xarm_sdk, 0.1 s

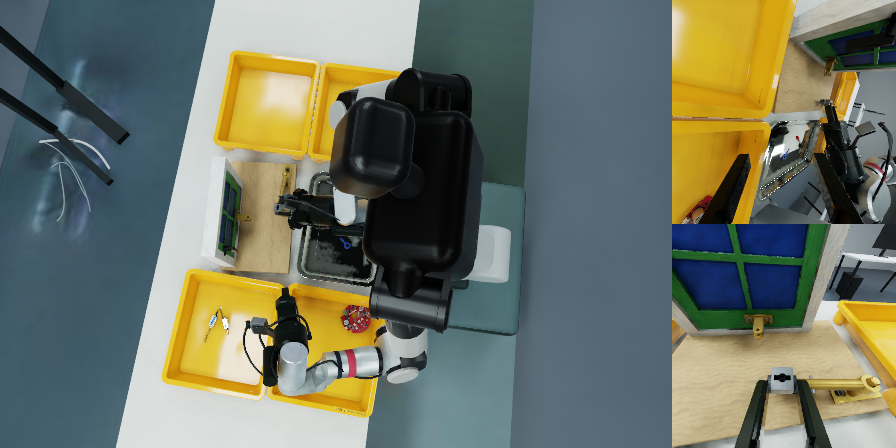R 336 -26 92, 87 -4 -48, -3 -100 2, 24. L 269 247 144, 23 -67 -71, 24 -67 70, 63. Camera 127 276 1457, 3 -20 -98, -99 -14 0
right.set_servo_cartesian([335.9, -26.0, 92.0, 177.3, -61.0, 0.7])
right.set_gripper_position(321)
left.set_servo_cartesian([269.4, 246.9, 144.5, 135.2, 0.1, 19.3])
left.set_gripper_position(842)

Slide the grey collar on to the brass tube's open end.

right.set_servo_cartesian([335.8, -28.8, 92.0, 177.3, -61.0, 0.7])
right.set_gripper_position(0)
left.set_servo_cartesian([269.3, 247.0, 144.4, 135.2, 0.1, 19.3])
left.set_gripper_position(841)
